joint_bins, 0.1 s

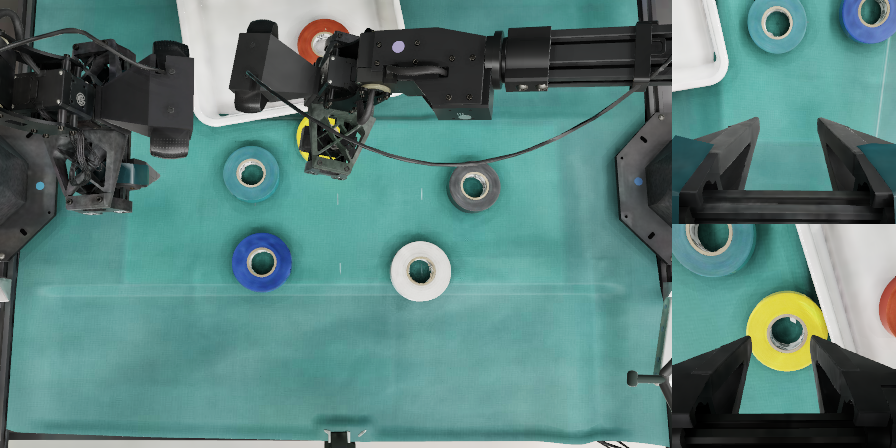R joints -7 20 -1 -1 55 2, 58 24 84, 4 24 -97, 99 -15 0, 40. L joints -1 -27 34 0 68 -2, -2 202 178, 0 -24 -97, -100 -3 1, 40. Camera -159 15 769, 14 -1 -99, 0 -100 1

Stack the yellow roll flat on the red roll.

130 129 129 127 126 130 158 128 128 128 128 128 128 158
